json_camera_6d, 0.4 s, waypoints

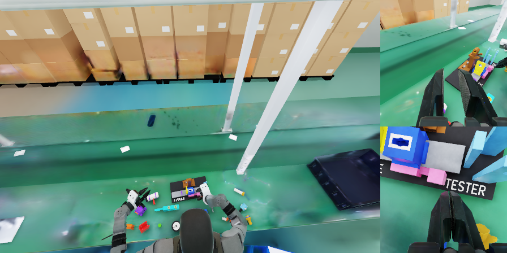R 80 470 1037, -28 26 93, 92 -21 33, 0. L -242 363 879, 58 -43 69, 80 44 -40, 17. Camera 1129, -1 -66 -75
{"right": {"position": [0.080, 0.470, 1.037], "rotation": [-0.283, -0.943, 0.176, 0.918, -0.214, 0.334], "gripper": 0.000}, "left": {"position": [-0.242, 0.363, 0.879], "rotation": [0.128, -0.788, -0.602, 0.803, 0.439, -0.403], "gripper": 0.017}}

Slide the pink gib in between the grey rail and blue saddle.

{"right": {"position": [0.081, 0.469, 1.050], "rotation": [-0.283, -0.943, 0.176, 0.918, -0.214, 0.333], "gripper": 0.000}, "left": {"position": [-0.242, 0.362, 0.879], "rotation": [0.126, -0.787, -0.604, 0.802, 0.440, -0.405], "gripper": 0.017}}
